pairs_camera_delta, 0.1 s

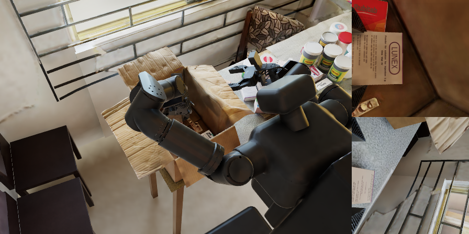R 238 -184 1509, -80 2 60, 37 -77 52, 94. L -10 10 1421, -13 38 91, 99 -4 16, 73. Camera 1209, 1 -58 -81

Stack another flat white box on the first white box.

R: position x=-6 y=-17 z=-50 rotation rx=+1.1 ry=-4.3 rz=-6.9 grip=+1 | L: position x=+4 y=-27 z=-38 rotation rx=+0.4 ry=+1.1 rz=+1.5 grip=-19
